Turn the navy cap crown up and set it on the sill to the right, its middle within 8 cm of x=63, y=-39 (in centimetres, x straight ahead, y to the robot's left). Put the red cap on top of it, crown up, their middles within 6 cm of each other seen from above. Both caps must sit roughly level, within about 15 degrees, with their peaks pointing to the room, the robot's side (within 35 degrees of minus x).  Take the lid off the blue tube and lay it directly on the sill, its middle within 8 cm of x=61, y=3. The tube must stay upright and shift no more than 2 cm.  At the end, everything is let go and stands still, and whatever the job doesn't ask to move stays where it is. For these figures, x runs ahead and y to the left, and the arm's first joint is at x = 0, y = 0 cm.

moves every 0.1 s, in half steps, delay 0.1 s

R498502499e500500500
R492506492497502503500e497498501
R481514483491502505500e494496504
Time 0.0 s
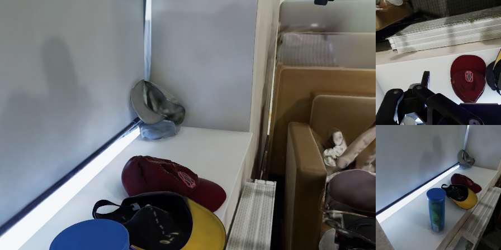C518 R563493412496598519449515415087e656447322

R468524473486504507500e491492507
R454534461480508511500e485488509
R441542451475512513500e482486512
R431548442470514515500e478484515
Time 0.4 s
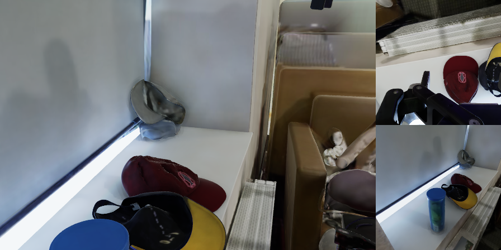C518 R560496408494599512448507415087e655446322

R423550432464518517500e475482518
R417552425460522518500e472480520
R411552418455524518500e469478521
R409552413452528516500e464478524
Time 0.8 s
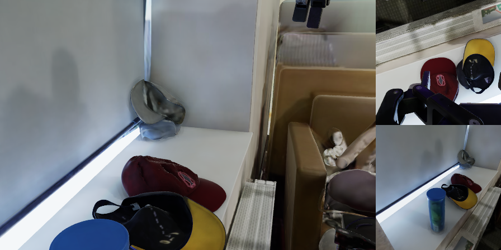C518 R549504397486599494441487420087e652444325

R406550410448534515500e461476525
R404548409442538512500e458476526
R402544410439542511500e458476528
R402540414437548510500e454476530
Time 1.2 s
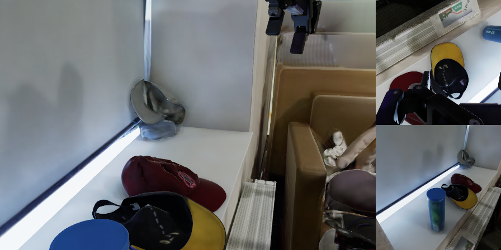C518 R536512383475592470432461438087e647440328

R403538421434552506500e452478530
R405534428431556503500e452480530
R408534436431560499500e450480531
R409534448428562495500e447482532
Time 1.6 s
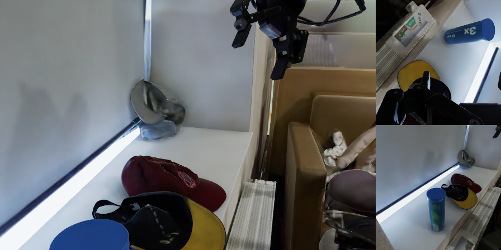C518 R520518370459574446422441479087e639437333

R413536458428566491500e445484531
R418538473425568487500e445484533
R425544487425570483500e445486533
R433550499425572481500e443488532
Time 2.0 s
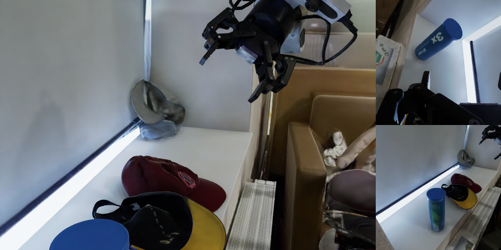C518 R509522365444555438420444522087e632435337

R441558510425574477500e443490530
R450566520426574475500e443492530
R462574527427574473500e443494530
R474584535428574471500e443496530
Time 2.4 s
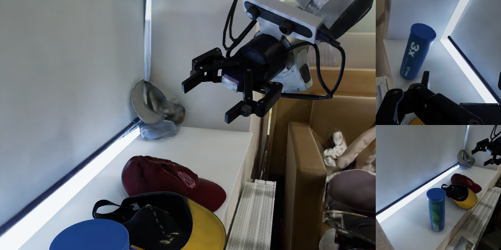C518 R500532367424537447436472572087e622433342

R486592538428572469500e444498528
R498598540431572468500e447500527
R510600542434570467500e448502525
R521604542437570469500e450502524
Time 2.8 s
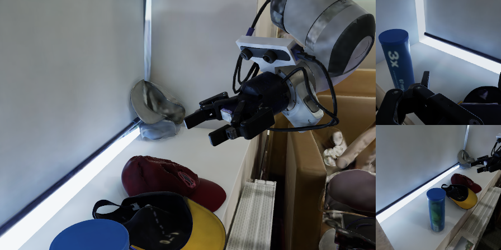C518 R499545372413533463462505592087e615433346

R532604538441568470500e453504523
R540602534443566471500e454504521
R548600529446562473500e457506519
R552594525450560474500e460506518
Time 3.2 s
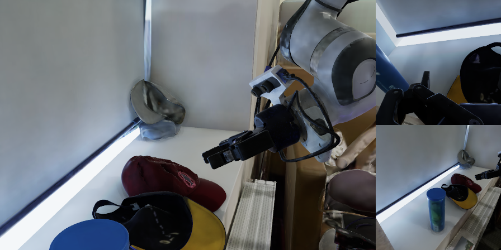C518 R504561378409538483498536593087e608433350

R556588522456556475500e463506515
R557582518460552476500e468506514
R555572515465548481500e471506512
R552562511469542482500e476506511
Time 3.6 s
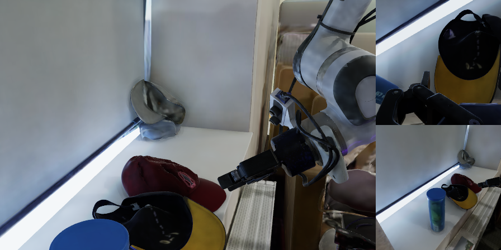C518 R513574382412548500528553580087e602434353

R547554507474536484500e479504508
R540542504478530486500e485504504
R530532500482524490500e488502502
R520520500488518493500e494502499
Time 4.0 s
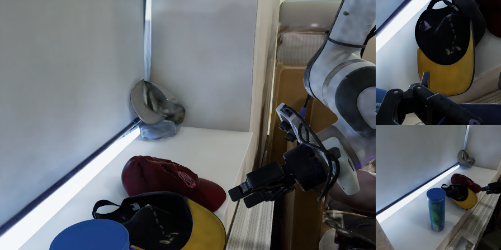C518 R521583384417555509546559566087e599435355

R510510498491512496500e499500497
R503502497494508498500
R502500496496506498500
hold
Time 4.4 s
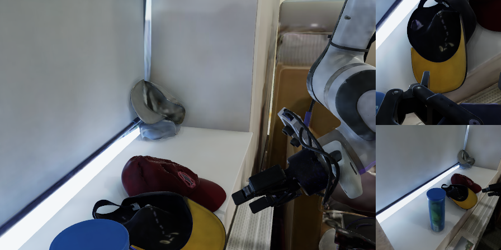C518 R522585384418556511549560563087e597436355

R500498496
R500498496
R499496497
R498494499
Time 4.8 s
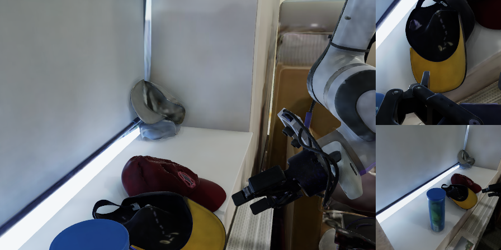C518 R522585383419557511551560561087e597436355

R499494502
R499494502
R499494502
R499494502
R499496502
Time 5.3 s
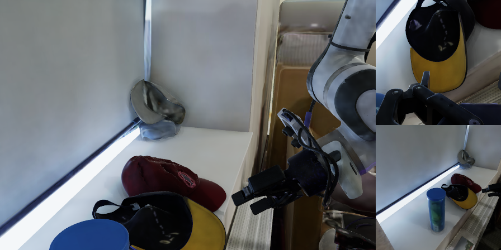C518 R522585383419557512551560561087e598435354

hold
hold
hold
hold
R497512503497498501484
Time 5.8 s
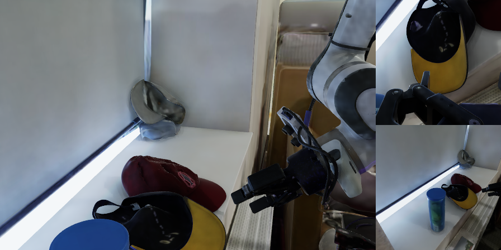C518 R522584383419557512551560561087e598435354

R491524507496498500484
R484536511495498502470
R479546513495496502481
R471554516495496502472
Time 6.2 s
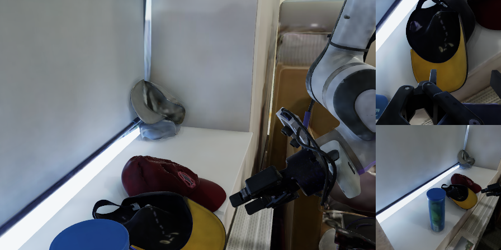C518 R521585383418557511551562560063e595436356

R469560517495494502479
R464560517496496500484
R465556515497496501494
R466550514497496501495
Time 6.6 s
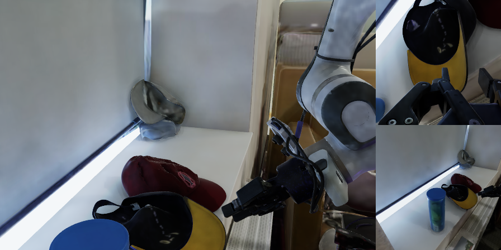C518 R517591385418557510550563560037e588439360

R470544509
R473538506
R476534505
R476530505
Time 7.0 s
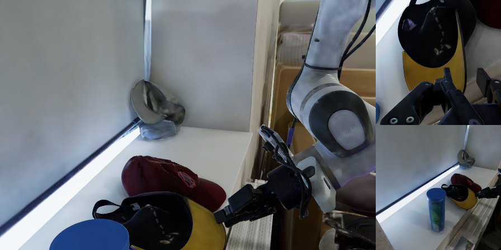C518 R514594386418557509550563560037e582442362

R477530503
R479528504
R483526504
R488522503
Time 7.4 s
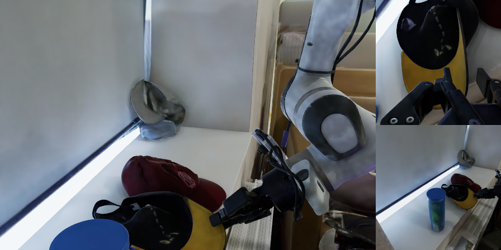C518 R512596386418557508550563560037e580443363

R490520502
R493518501
R493516501
R493516501
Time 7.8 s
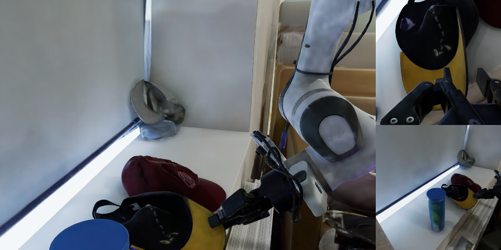C518 R511596386418557508550563560037e579444364

R495516502
R497512503
R498508504
hold
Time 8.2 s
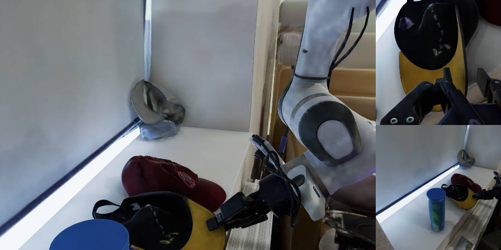C518 R511598386418556508549564559037e577446365

R501498503
R501496503
R504494502
R504494502
R502494501
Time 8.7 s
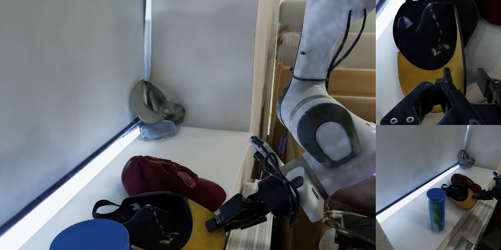C518 R510599386418556508549564559037e576446365

R502494501
R503494499
R503494499
R501494498
R501496498500500500467
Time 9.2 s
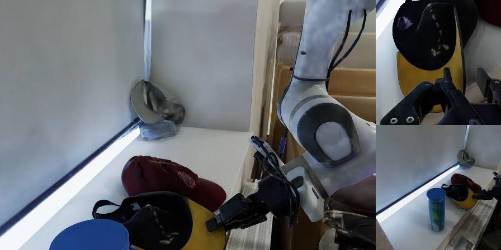C518 R510599386418556508549563560037e576446365

R500496500500500500467
R501498498500500500466
R503498499500500500476
R503498499500500500487
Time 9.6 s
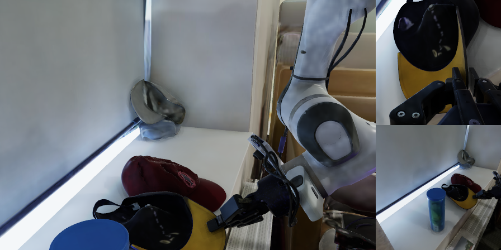C518 R510598386417556508548564560010e577446365

R504502500499500497494
R507502499
R507498499
R507480494
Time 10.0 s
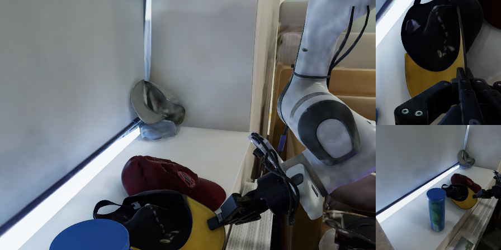C518 R509597386417555508548564560002e578445364

R506462492
R504430491
R498400488
R496410489
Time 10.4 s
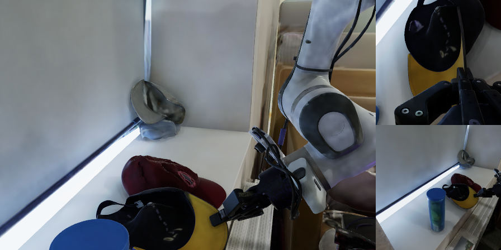C518 R511592386418557509550562561002e583442361

R495432487
R498460488
R500484489
R499494491
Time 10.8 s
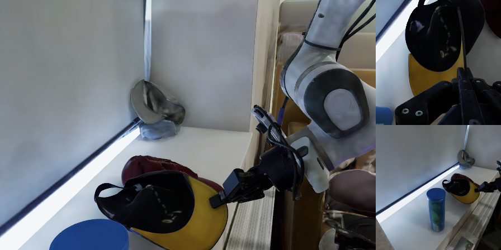C518 R510584386418556510549562561001e591437356

R497496492
R495496496
R494494498
R495494502
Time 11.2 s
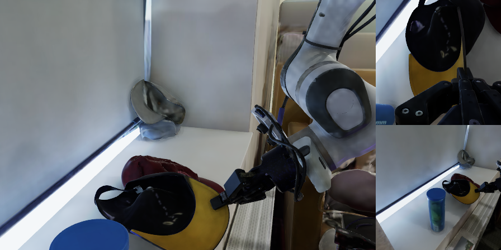C518 R510584384418556508549563560001e592437356

R496496505
R498498506
R499500506
R500502504
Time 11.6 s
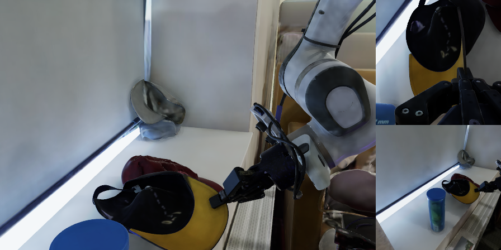C518 R510583384418556507549563560001e593437356

R500502504
hold
hold
hold
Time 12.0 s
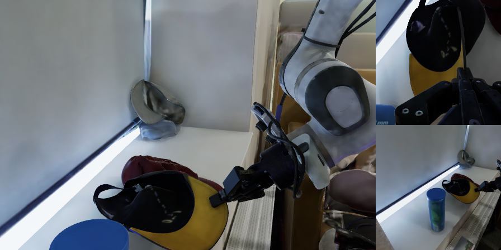C518 R510583385418556508549563560001e593437356

hold
R502486512516496503499
R504470526531490505499
R506454542545486506499
R508442551551486507499
R514436558556486507499
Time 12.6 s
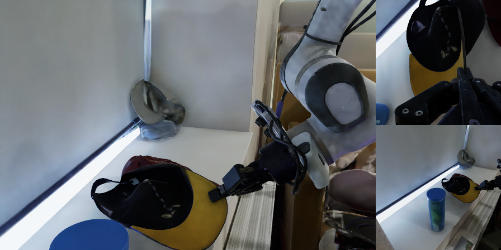C518 R509580388417554510545555570001e595436355

R519434558556488507499
R522434560557488505499
R522436560557488505499
R523436562558488503499
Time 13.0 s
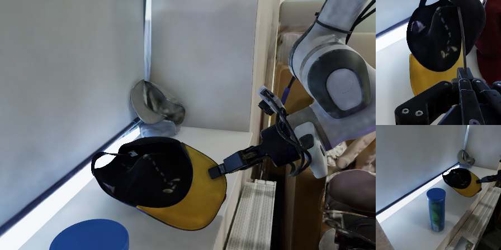C518 R510571399414548519537532587001e602435353

R522438564556488502499
R522438566556488502499
R521438568556490500499
R519438571556490500499
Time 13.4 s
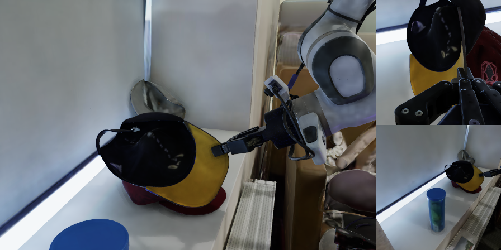C518 R512564408413543525532511594001e607434352

R517438573556492500499
R513442575557492499499
R512446577557492499499
R512456579558494497499
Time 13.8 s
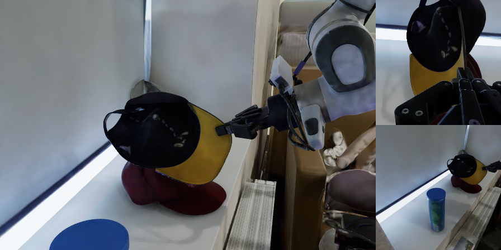C518 R515556419413537532528484595001e611433351

R513464582558494497499
R513474582557496494499
R512486584556496491499
R509498585557496490499
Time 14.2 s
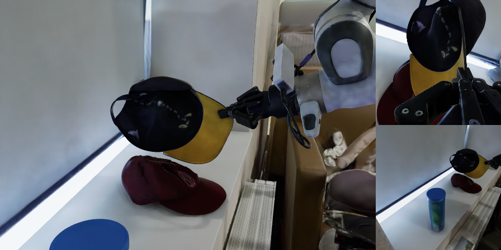C518 R517549430413530539525458587001e612433352

R507506586557498490499
R507516586556498487499
R508524588554500486499
R508532588555502484499
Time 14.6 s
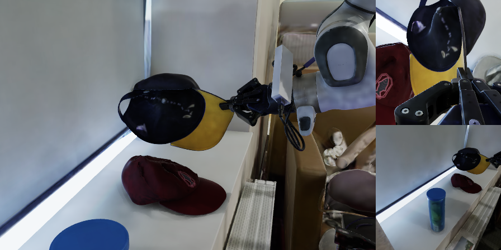C518 R519548442414523545520434573001e608434357

R510538589555504484499
R510548589555506484499
R510554589555508482499
R510560589556510481499
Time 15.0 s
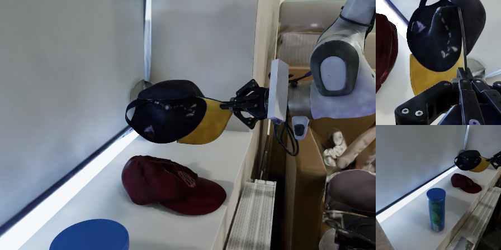C518 R521551452415518550514417553001e601437365

R510562587556510481499
R511562585556512481499
R512564584557512479499
R514564580556512476499
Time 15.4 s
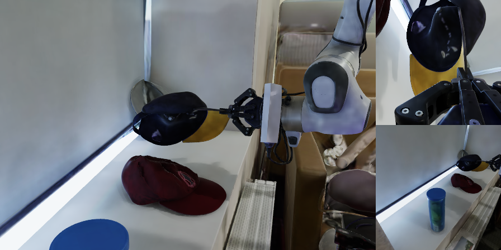C518 R522558463418511556507405530001e592443375

R512562577556514476499
R514560574556514476499
R512558568554514475499e452572571
R510546552541512481499e471556557
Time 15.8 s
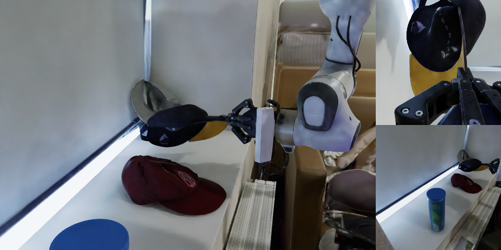C518 R523565472421505562498400506001e584451384

R511542546538512482499
R512534542538514482499
R511532540538514484499
R509526530530512487499e500538541
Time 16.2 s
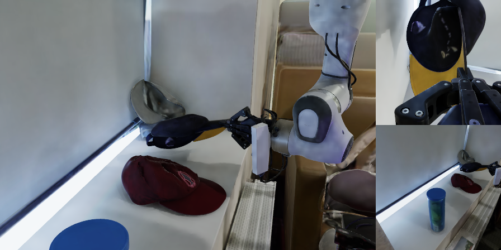C518 R524571478424501565488401488001e581458391

R509526525527510488499e508534543
R511522524524510489499
R515520526524510489499
R512522523524510489499
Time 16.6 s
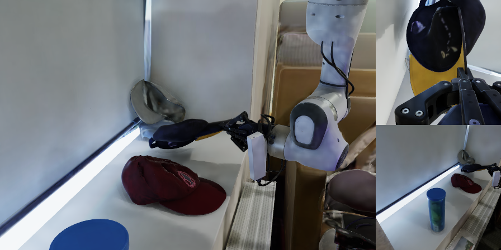C518 R524573480426500567483403481001e582461395

R509522519524510489499e514534539
R507524518524510489499e521534542
R512518518521510492499
R513514514516508494499
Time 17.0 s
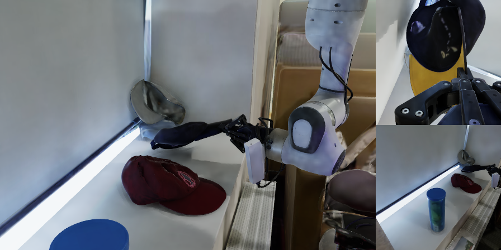C518 R524575483427497569478406473001e584464399

R510512507512506497499
R506510502511504496499
R504508500510502498499
R506508501508504497499
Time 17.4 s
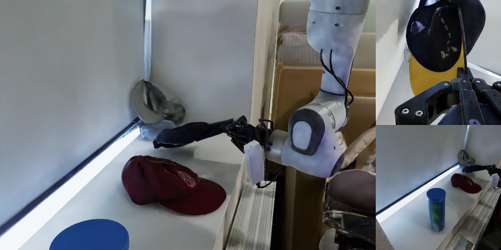C518 R524576483428496569478407471001e585465401

R506510502506504496499
R507508503505504498499
R505504504
R505500504
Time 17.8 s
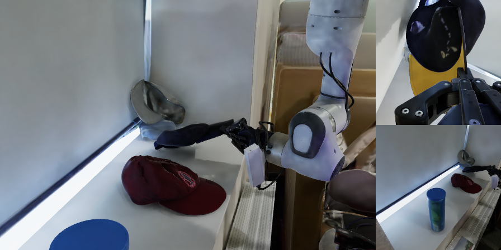C518 R525577483428495570476408469001e585466401

hold
hold
hold
hold
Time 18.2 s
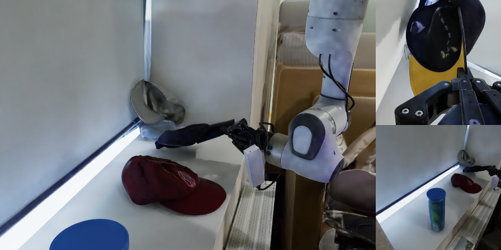C518 R525577484429494570476408469001e584467402

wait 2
R499502497498500499514
R499506497498500499508
R502516494498500499513e521510518
R506526492e528516527
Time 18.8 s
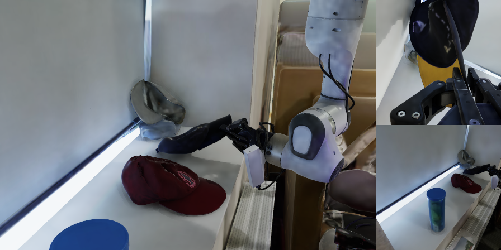C518 R525577484429494570476408469011e585467402

R515546485498498499513
R521562481498498499508
R522572475500496500510
R520576469e532558551
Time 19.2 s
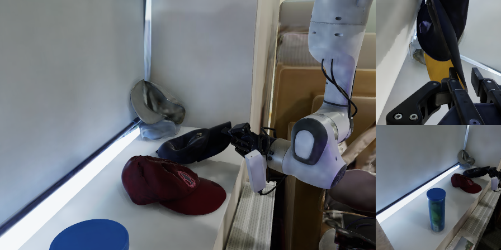C518 R529583482431495572476408470023e588470406

R519566465499494497507e543550547
R523552466499494497500
R532530466496494494500
R535514459491494490500
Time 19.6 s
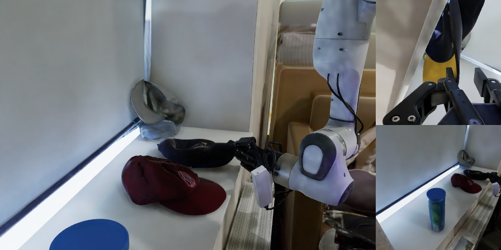C518 R533592478431496572474408471031e592475411

R533494443483492484500e543438475
R532478431476488479500e546404450
R523446421470482474500
R517420416466476472500
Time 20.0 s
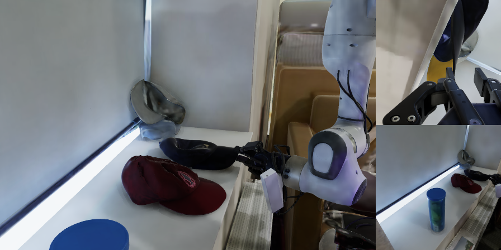C518 R536593473430505571469408477031e595471409

R505394408463472475495
R498380403460468476495
R501406422470476483500
R507438442481486488500
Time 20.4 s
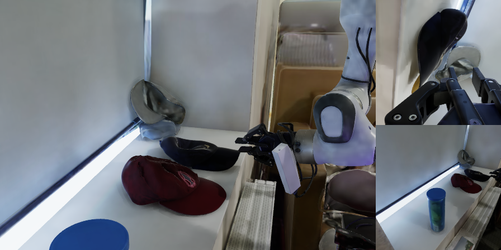C518 R535579464423526558460409488026e600452393

R509474458488492493500
R509500465491494496500
R506512472491494496500
R503510477493496497500
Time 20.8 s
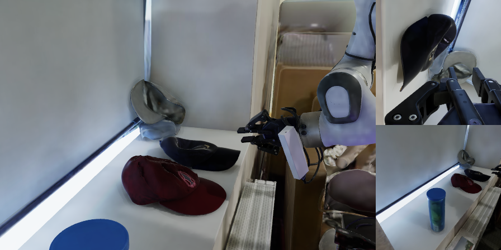C518 R536575461422528556459410489026e602445385

R504504486494496498500
R501498492
R501496498
R502494501
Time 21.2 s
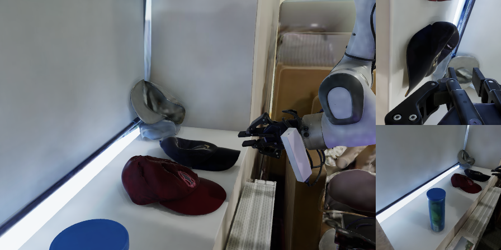C518 R536576458422531554458410491026e602445384

R502494501
hold
hold
hold
